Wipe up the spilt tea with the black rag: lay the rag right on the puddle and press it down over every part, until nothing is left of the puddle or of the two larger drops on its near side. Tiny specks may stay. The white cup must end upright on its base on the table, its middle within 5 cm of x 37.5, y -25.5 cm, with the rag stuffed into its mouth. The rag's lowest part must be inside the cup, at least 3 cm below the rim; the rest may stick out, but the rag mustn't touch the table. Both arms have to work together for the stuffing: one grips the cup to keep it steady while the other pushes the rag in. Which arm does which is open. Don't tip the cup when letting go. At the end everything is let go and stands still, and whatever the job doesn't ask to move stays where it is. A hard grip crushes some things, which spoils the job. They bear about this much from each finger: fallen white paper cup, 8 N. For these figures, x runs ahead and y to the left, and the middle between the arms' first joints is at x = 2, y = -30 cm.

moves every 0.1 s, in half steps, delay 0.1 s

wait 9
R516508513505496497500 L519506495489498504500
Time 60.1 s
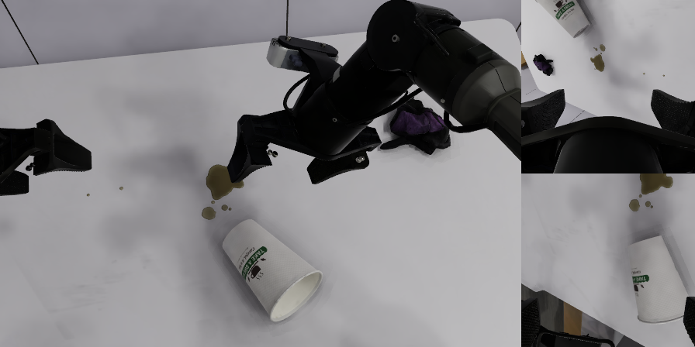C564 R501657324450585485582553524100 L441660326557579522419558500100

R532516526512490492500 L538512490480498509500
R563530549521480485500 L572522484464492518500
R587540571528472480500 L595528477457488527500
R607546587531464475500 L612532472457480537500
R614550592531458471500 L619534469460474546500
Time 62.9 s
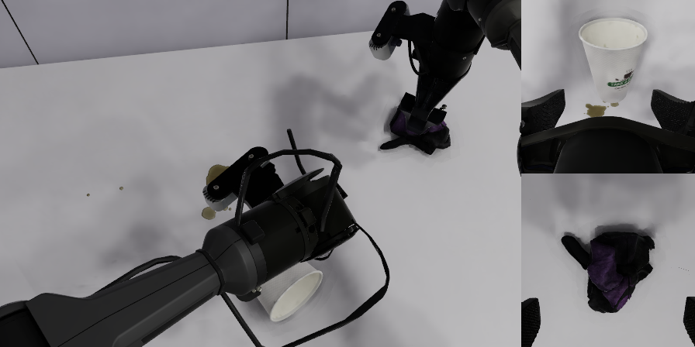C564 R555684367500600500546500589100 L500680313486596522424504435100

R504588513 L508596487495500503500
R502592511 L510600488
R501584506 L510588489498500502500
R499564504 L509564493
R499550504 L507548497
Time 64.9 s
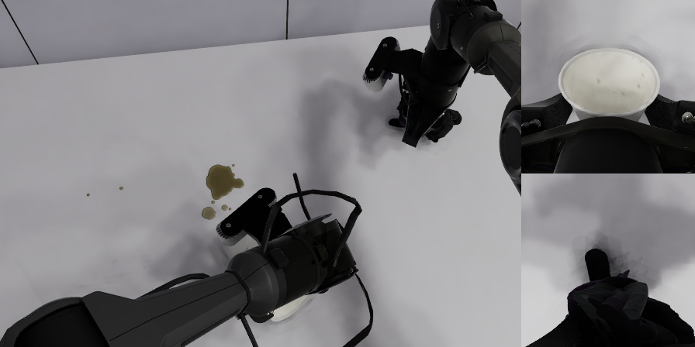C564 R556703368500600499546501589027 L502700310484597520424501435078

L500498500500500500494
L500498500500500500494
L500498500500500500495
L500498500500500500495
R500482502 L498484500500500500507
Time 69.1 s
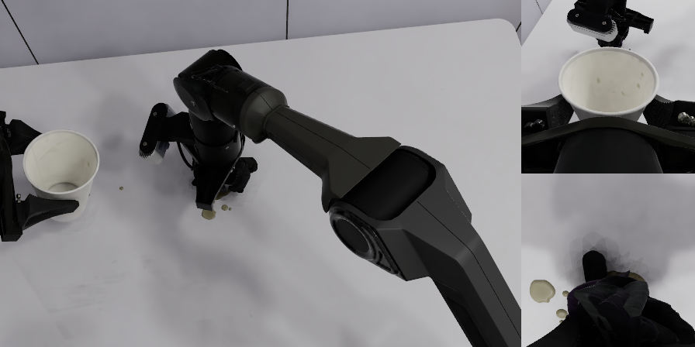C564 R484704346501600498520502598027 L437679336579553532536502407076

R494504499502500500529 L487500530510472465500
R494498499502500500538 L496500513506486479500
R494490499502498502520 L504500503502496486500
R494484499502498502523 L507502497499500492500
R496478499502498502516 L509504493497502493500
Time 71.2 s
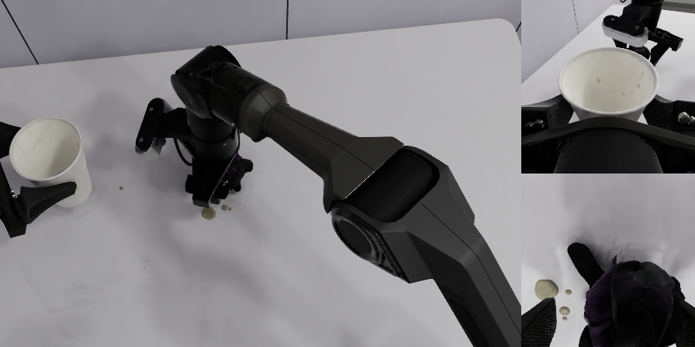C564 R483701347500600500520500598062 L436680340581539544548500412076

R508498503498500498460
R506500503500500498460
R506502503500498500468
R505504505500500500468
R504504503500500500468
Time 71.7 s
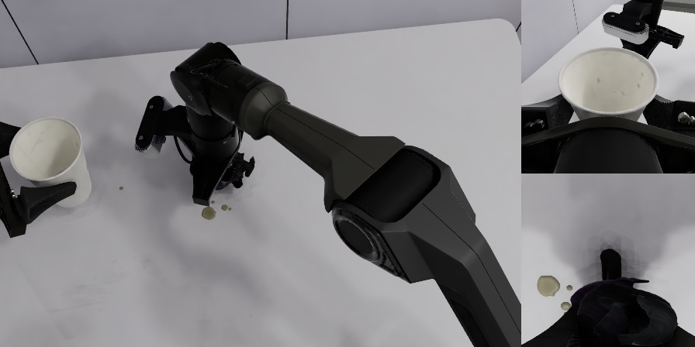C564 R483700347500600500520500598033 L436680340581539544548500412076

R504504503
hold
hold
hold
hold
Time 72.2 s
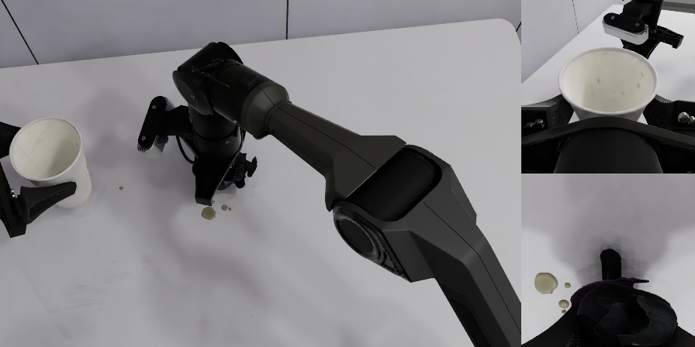C564 R484701347501600499520501598033 L436680340581539544548499412076

hold
R501512504
R501524508
R500528512
R502530514
R499522484
R498518449
R500518425
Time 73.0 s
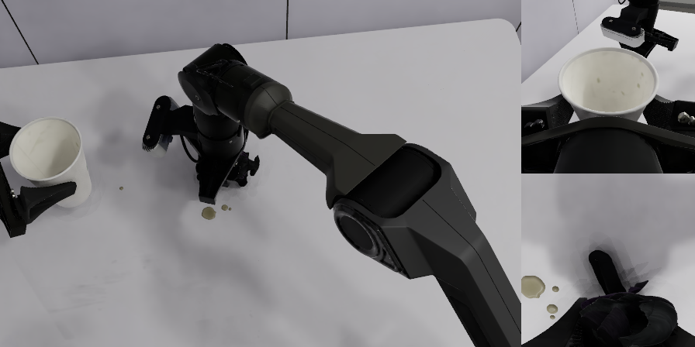C564 R485703347499600500520500598033 L436680340581539544548499412076

R497518410496500497490
R484518414
R474516425
R463512465
R462512500
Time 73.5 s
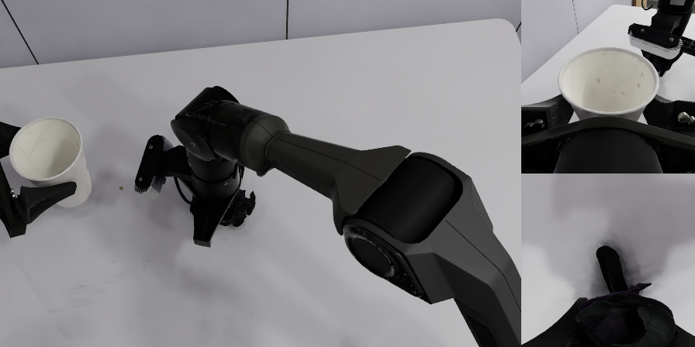C564 R482703333499600500519500598033 L436680340581539544548499412076

R479498531
R499486544
R519452530495498503490
R532420517494496511490
R541398495486490538490
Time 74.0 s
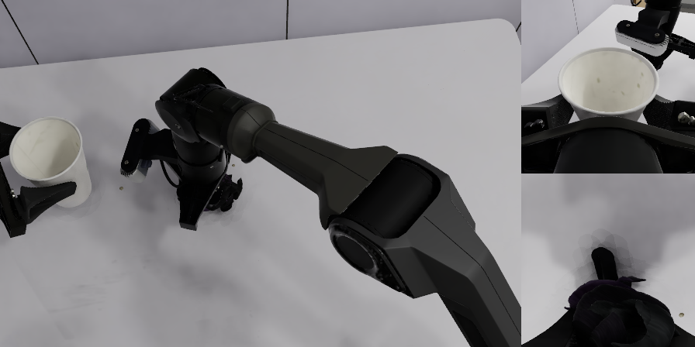C564 R481698340498600500518501598033 L436679340581539544548499412076

R544386479480486561490
R545386471488490581490
R543390475501498591490
R540392478522510587490
R537390482535518581490
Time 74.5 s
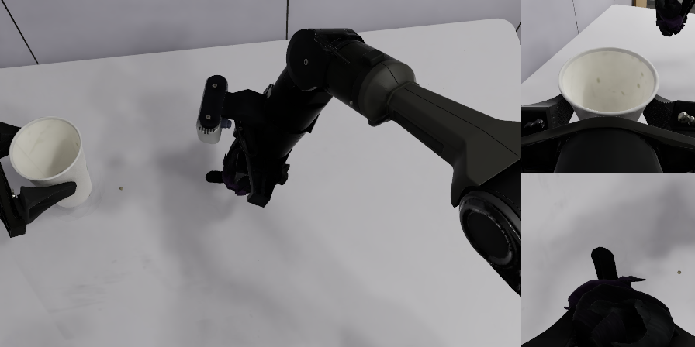C564 R493675333450586491510516598033 L436679340581539544548499412076

R530410491537520559490
R521428495534520540490
R510458502521514522490
R501478504510508512490
R499490506503504505490
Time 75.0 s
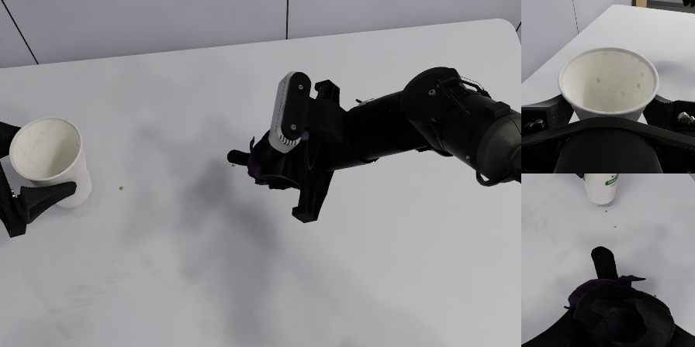C564 R498663331428568513518500598033 L436679340581539544548499412076

R497494504
R497496504
R497496504
R498496502
hold
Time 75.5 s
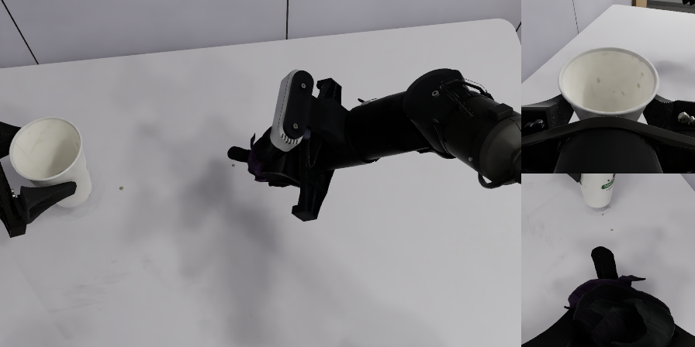C564 R498662332428568514519500598033 L436679340581539544548499412076

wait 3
L515502494500504500500
L530502489500508500500
R484500499 L568506479498518500500
R468502499500498500490 L601510466498526500500
R436502495498496500490 L627514458498534500500
R410508493 L634516453500536502500
R396514493 L625518456502534502500
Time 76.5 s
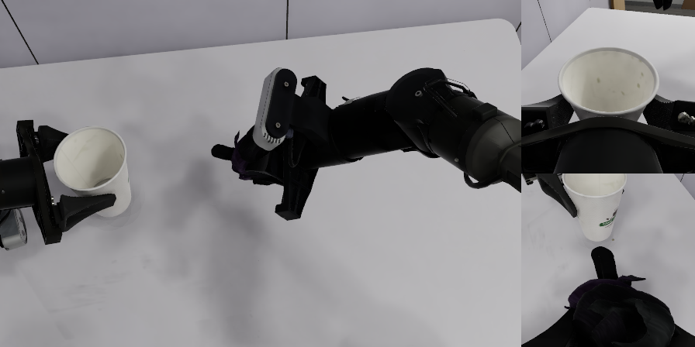C564 R489661331427567513518500598033 L455680335588539529532499405076

R392516492 L616522459502532502500
R393516494 L578538472502520502500
R395516495500502498490 L543548487502512502500
R416516496 L514546498503504505500
R436516497502504498490 L501540504
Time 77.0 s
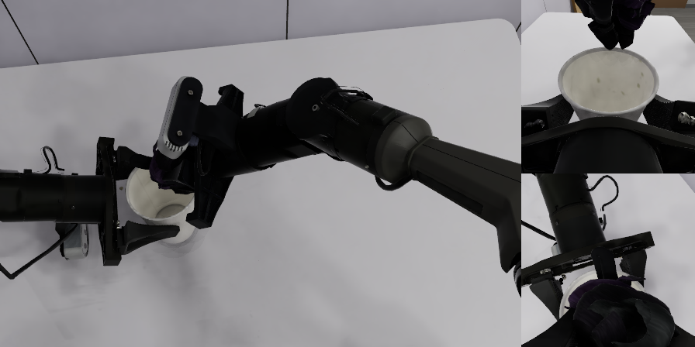C564 R467662329427567513517501598033 L471686329591538515517498401076

R465514500 L499526504
R485512504 L499514504
R495510505 L500508502
R497510504 L500506502
R497510504 L500506502
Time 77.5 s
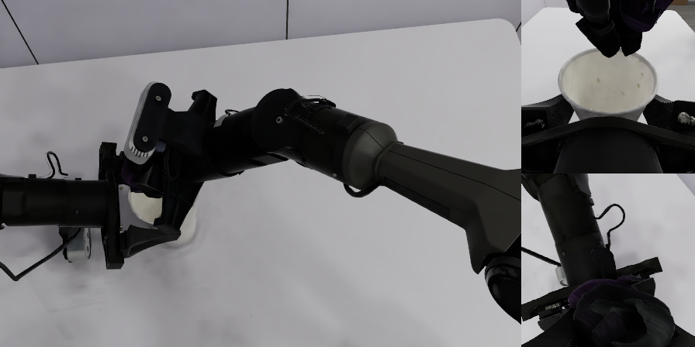C564 R463663329427567514519500598033 L471688329591538515517499401076

R498512502 L500506502
R500510502 L500506500
R500506500 L500506500
L500506500
L500504500
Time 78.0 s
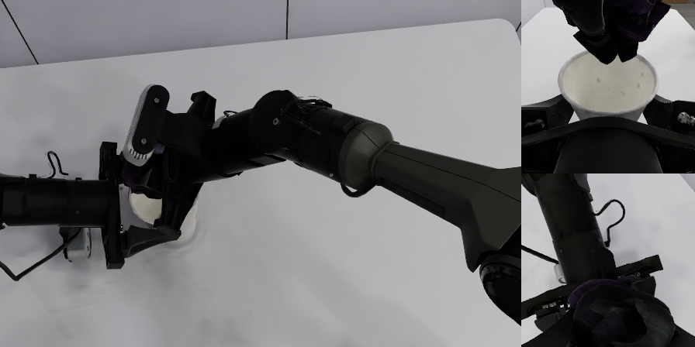C564 R463664329428567514519499598033 L471689329591539515517500401076

L500504500
R500510500 L498502500
R500520500498500502490 L498500500
R500534500
R502544498
R504550499
R504550501
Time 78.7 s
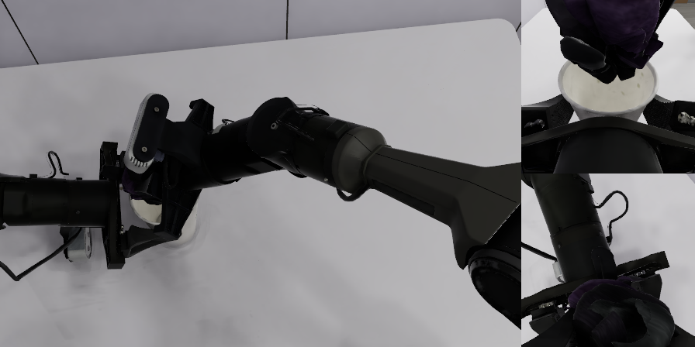C564 R462670328427567513518500598033 L471689329591539515517500401076

R504550501
R506548501
R506544501
R508538501
R508530501
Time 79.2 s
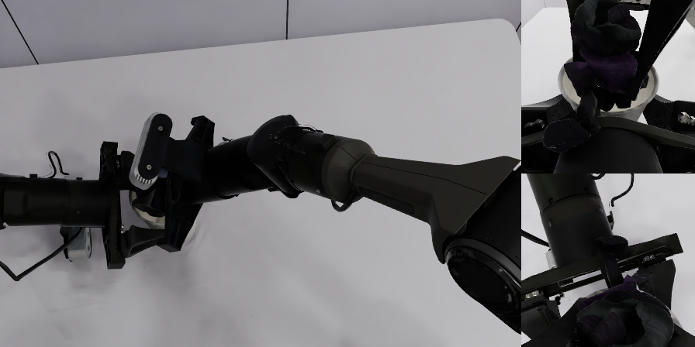C564 R461677329426566515519499598033 L471689329591539515517500401076

R511524498
R511520496
R509516495
R509516495
R509516495
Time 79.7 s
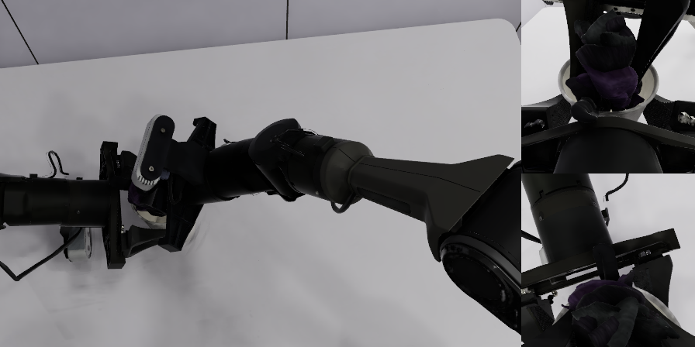C564 R462678329426566515519499598033 L471689329591539515517500401076

R507514495
R507512497
R507512497
R505510497
R505510497
R505508497
R504508499
R502508498
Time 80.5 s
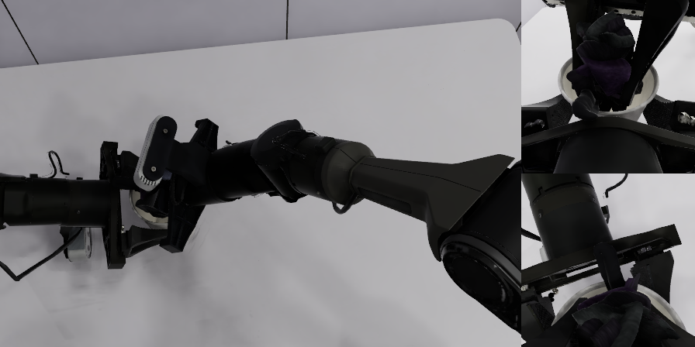C564 R462679329426566515520500598032 L471689329591539515517500401076

R502506498
R502506498
R502506498
R502504500
R502504500
R502504500
R502504500
R502504500
R504482501500500498514
R508462501
R508464501
R496460497504498503489
R488460498505496505489
R486460498503498507494
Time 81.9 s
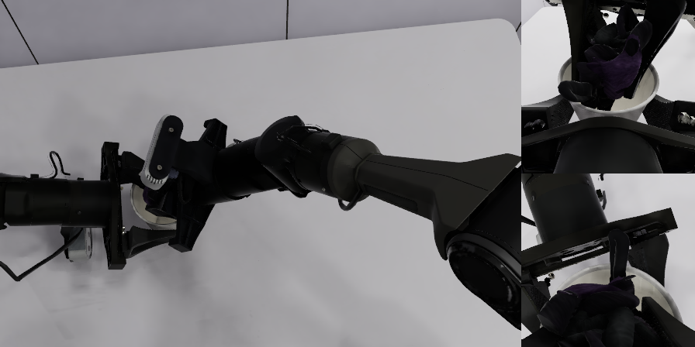C564 R465680329430570514520500598037 L472689329591539515516500401076

R486458500503498509523
R486458500503500509523
R486462500503500509512
R489474502503500507500
R489478502
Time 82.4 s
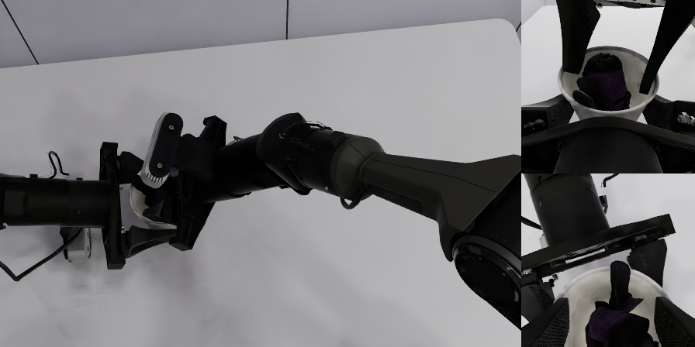C564 R465678329429569514519500598059 L471689329591540515517500401076

R489482502
R492488501
R496494501
hold
hold
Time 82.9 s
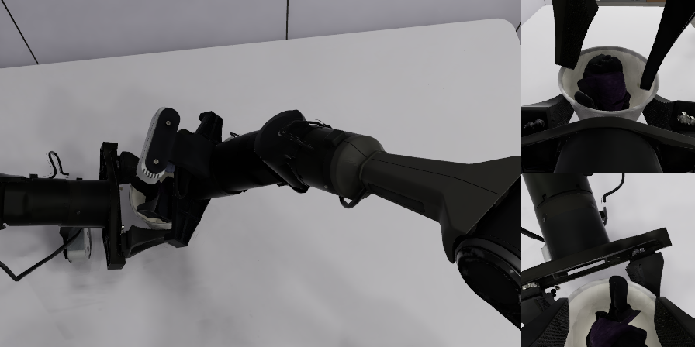C564 R464675329427567514519500598059 L471689329591540515517500401076

hold
hold
R515484496
R527468494
R559440490
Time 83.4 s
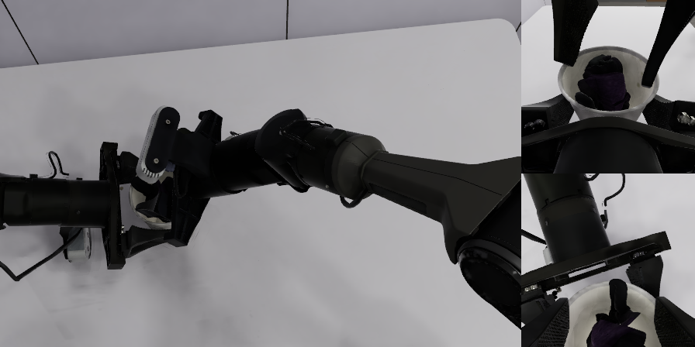C564 R464672329426566515519499598059 L471689329591540515517500401076

R584426486
R610430496 L502500500500500498525
R623442504497502493500 L502500500500500498525
R608466510497502493500 L486496498500500500514
R590484507497502493500 L472494495
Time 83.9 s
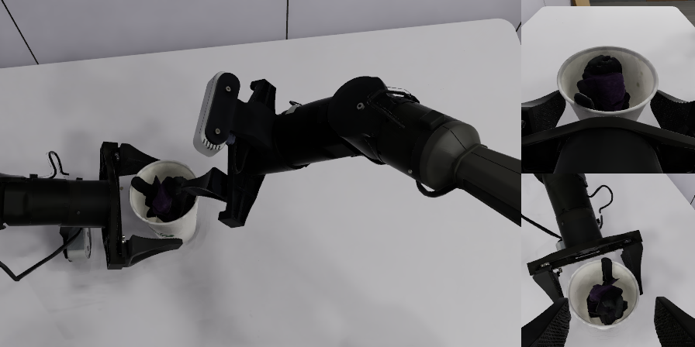C564 R483655329426565515519498598059 L471689329590540515517501401099

R554500503497500495540 L453486492
R529508499497500495540 L440480484
R512512498499500496526 L428462480500500500500
R509514497499500496506 L420450479500500502500
R508512499 L432452481
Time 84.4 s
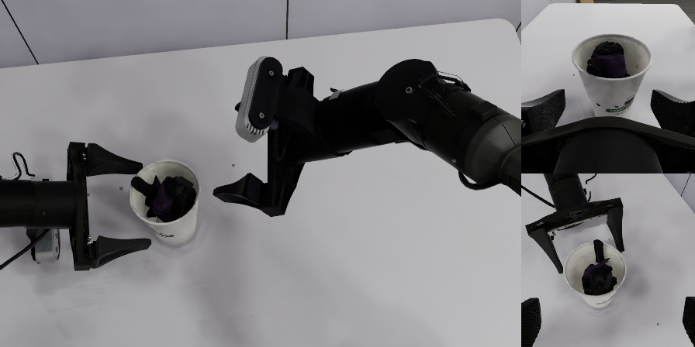C564 R489654330426566515519499598100 L458686328590541518519501402099

R508512499 L448460483498500502500
R506510499 L472474485
R506508501 L490482488
R504504501 L500488490
L503490492
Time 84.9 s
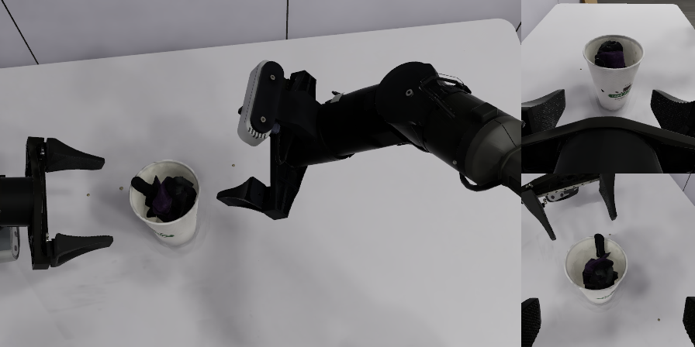C564 R490655330427567514519499598100 L451681327589542519520501402099

L503490492
L503490492
L503492494
L503496496
hold
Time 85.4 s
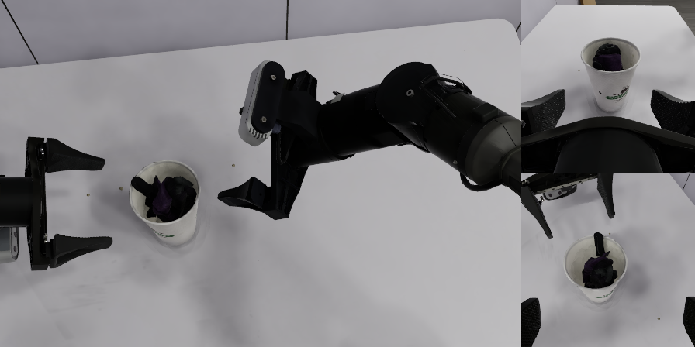C564 R490655329427567514519500598100 L451680326589541518519500402099

hold
hold
hold
hold
hold
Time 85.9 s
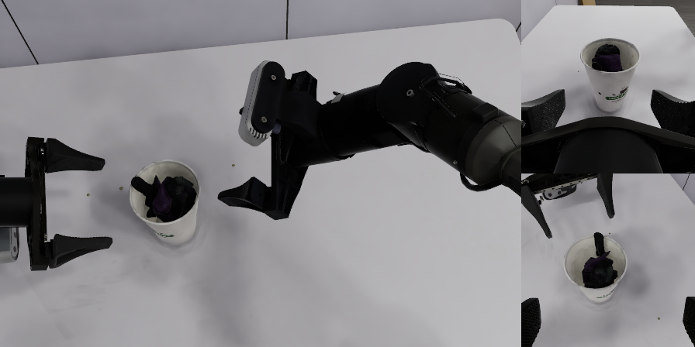C564 R490655329427567514519500598100 L451680326589541518519500402099

hold
hold
hold
hold
hold
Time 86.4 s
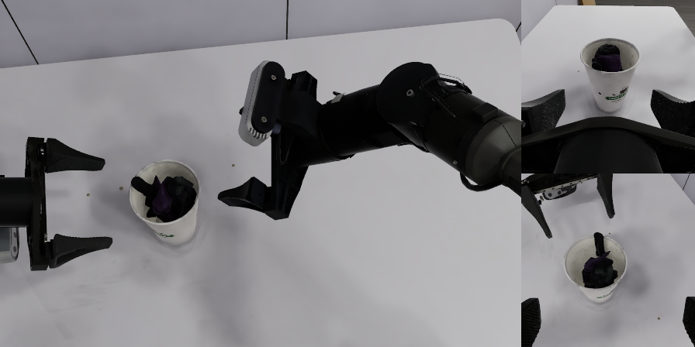C564 R490655329427567514519500598100 L451680326589541518519500402099

hold
hold
hold
hold
hold
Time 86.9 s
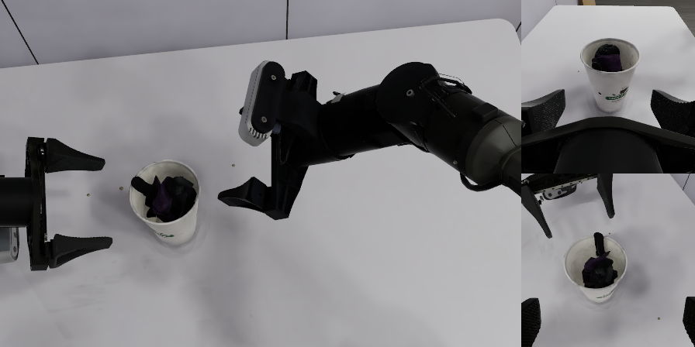C564 R490655329427567514519500598100 L451680326589541518519500402099

done
